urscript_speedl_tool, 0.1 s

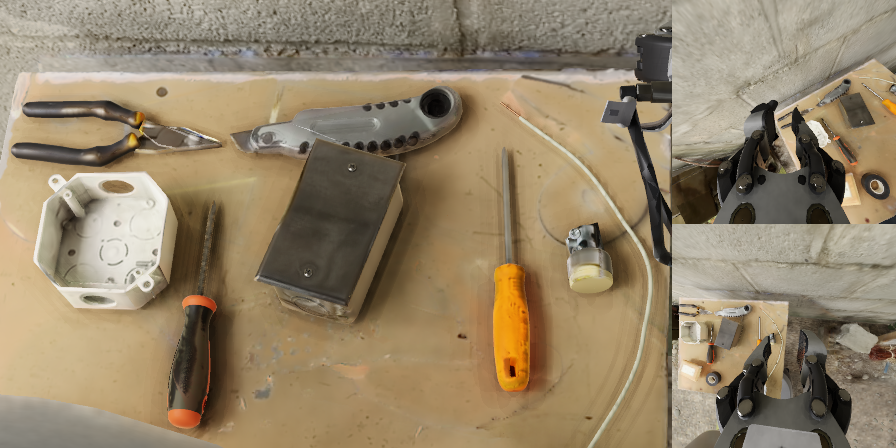R 97 725 442, -5 76 64, 100 7 -1, 37. L -337 729 495, 38 48 79, 84 17 -51, 18. Camera 979, -13 89 43, 99 14 0

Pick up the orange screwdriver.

speedl(in_tool([-0.024, -0.004, -0.005, -0.08, -0.58, 0.06]), a=5) # right
rq_move(178) # right
speedl(in_tool([-0.015, 0.065, 0.033, -0.23, 0.26, 0.58]), a=5) # left
rq_move(255) # left
